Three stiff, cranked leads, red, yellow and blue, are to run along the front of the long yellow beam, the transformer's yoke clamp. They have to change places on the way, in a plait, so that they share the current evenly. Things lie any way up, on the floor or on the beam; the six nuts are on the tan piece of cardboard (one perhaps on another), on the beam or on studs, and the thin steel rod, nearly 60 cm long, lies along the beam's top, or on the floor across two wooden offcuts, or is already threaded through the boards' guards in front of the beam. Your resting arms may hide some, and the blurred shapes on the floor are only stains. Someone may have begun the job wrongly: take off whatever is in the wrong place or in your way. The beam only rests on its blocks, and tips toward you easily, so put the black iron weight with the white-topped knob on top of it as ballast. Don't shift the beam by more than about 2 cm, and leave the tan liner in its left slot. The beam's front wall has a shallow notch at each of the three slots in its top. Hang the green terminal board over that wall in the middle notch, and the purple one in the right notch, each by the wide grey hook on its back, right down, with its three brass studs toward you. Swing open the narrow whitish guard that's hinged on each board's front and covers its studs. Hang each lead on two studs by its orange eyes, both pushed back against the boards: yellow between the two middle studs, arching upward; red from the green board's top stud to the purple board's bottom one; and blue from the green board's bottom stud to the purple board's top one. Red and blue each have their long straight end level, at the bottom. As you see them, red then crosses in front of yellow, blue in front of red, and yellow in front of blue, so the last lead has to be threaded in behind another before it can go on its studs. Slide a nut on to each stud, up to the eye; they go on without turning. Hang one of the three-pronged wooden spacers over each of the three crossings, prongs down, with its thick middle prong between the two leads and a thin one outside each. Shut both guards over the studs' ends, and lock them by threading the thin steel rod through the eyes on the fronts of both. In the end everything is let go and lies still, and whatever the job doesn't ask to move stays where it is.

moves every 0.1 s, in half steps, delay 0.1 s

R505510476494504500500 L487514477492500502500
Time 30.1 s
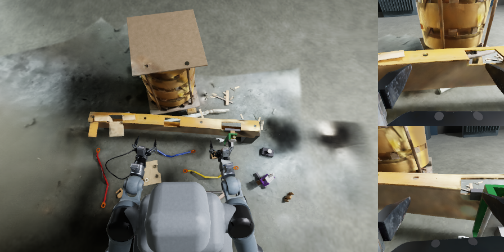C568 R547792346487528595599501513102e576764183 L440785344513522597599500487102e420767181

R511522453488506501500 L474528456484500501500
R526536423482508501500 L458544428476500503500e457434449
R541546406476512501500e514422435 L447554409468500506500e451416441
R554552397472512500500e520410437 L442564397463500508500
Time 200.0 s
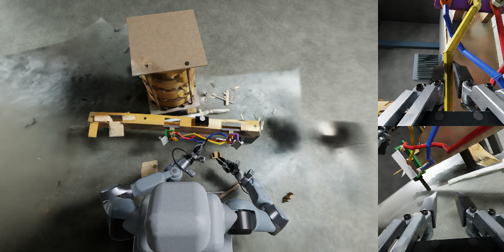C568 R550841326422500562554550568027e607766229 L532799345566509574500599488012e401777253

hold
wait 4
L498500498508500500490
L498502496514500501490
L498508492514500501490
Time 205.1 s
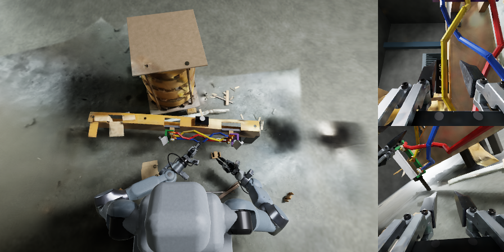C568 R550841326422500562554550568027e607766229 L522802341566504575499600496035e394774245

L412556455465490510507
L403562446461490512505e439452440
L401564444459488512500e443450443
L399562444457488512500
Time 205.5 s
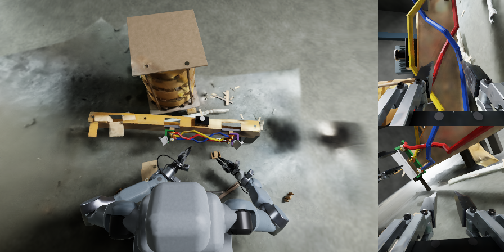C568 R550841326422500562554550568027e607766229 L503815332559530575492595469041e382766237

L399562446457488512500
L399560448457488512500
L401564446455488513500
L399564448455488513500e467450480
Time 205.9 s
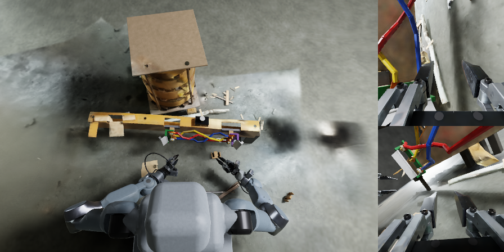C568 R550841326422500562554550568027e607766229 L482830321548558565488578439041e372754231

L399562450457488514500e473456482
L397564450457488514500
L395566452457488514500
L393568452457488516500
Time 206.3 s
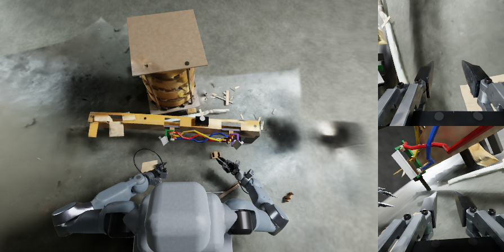C568 R550841326422500562554550568027e607766229 L461844309536581545488552415041e366744229

L392568454459490516500
L392566458459488514500
L388568458459488514500
L400560464467490512500
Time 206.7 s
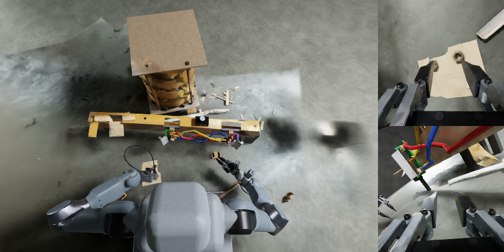C568 R550841326422500562554550568027e607766229 L440858297525595518492521403041e364740231

L410556469471490512500e506514502
L433542474477494509500e508516500
L455530485486494505500
L476516493492496504500
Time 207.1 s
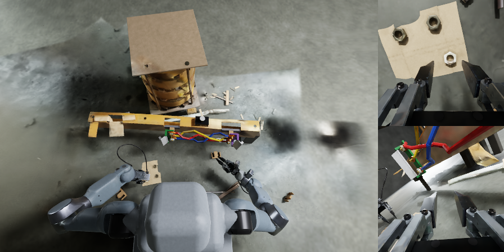C568 R550841326422500562554550568027e607766229 L424868290518598501496501400041e364742232

L494506500
hold
hold
hold
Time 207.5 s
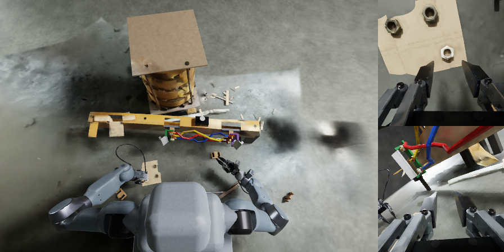C568 R550841326422500562554550568027e607766229 L422869290517599499498499400041e365743233

L504528498500498498500
L508554496500494498500
L506554494
L504542494
L502536498
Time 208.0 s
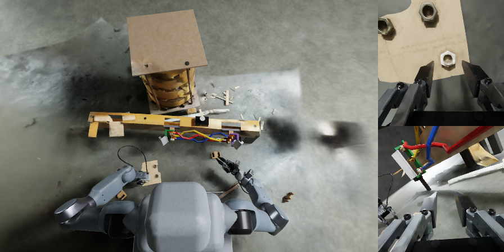C568 R550841326422500562554550568027e607766229 L424877290518598499500499400041e368748233

L506536500
L502522500500500502470
L500506500500500500470
L500500504502500500479
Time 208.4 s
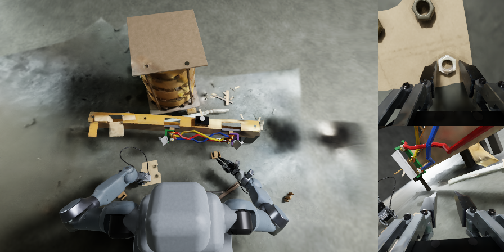C568 R550841326422500562554550568027e607766229 L425883289517598499500499400029e370752233

L500500502502500500487
L498500500500500500487
L500500498500500500487
hold
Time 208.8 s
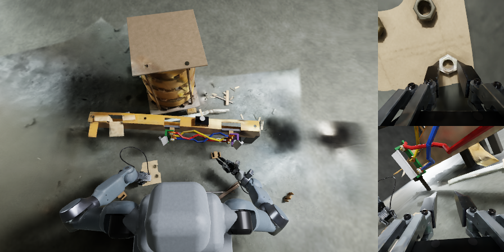C568 R550841326422500562554550568027e607766229 L425883289517598500500500400025e370752233

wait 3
L498484500
L498470500
L500462502
L504462500
L504478498
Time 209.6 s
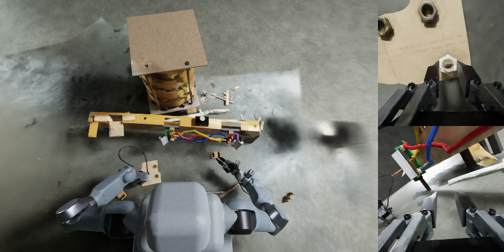C568 R550841326422500562554550568027e607766229 L424878290517599500500500400025e368749232

L504492498
hold
hold
hold
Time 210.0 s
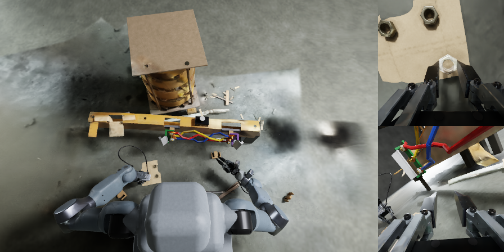C568 R550841326422500562554550568027e607766229 L425876290517598500500500400025e367747232

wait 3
L505478514510500499490
L510454531520502499490
L525424550536504498490
L541404562548504497490
L555396559552504497490
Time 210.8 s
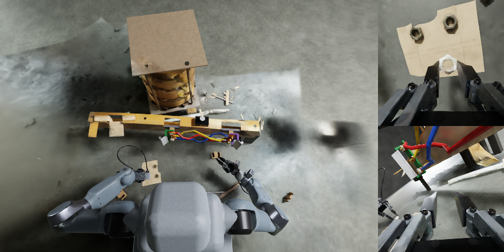C568 R550841326422500562554550568027e607766229 L427865298517596520500520402025e364740229

L561398558554504497490
L567406552554504495490
L565414550554504497490
L569422550554502497490e529546452
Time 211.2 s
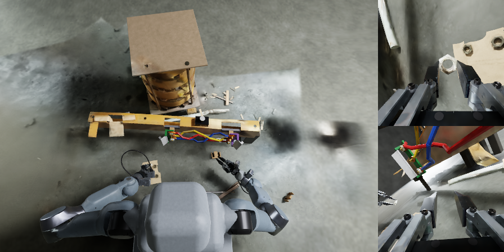C568 R550841326422500562554550568027e607766229 L436846310519583552498554416025e362734225

L573426550554500495490e543566444
L571434556554498495490
L569440562556500497490
L572448568554500497490
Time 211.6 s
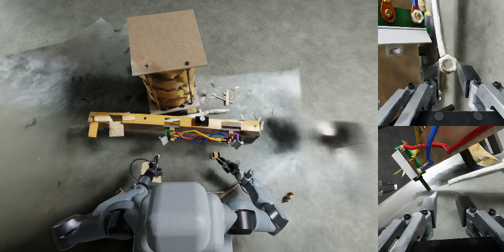C568 R550841326422500562554550568027e607766229 L452827324521549584498587450025e371748215

L574450576554500497490e600606474
L568458576548500499490e607600480
L554472571542496498490
L539482558532498498490
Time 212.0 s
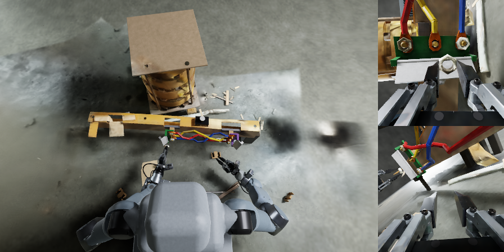C568 R550841326422500562554550568027e607766229 L467816339522514597500599486025e389767212

L533490546522500499490
L517496525512500501490e536524502
L508500508e521510491
L498504500
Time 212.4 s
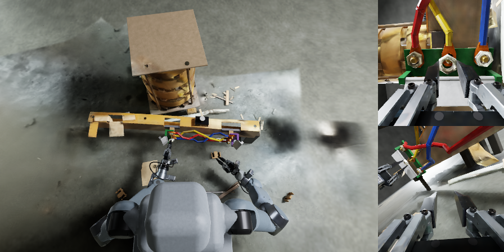C568 R550841326422500562554550568027e607766229 L473814346522500597500600500025e399775215

L500502500
hold
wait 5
L506500506
L509504513
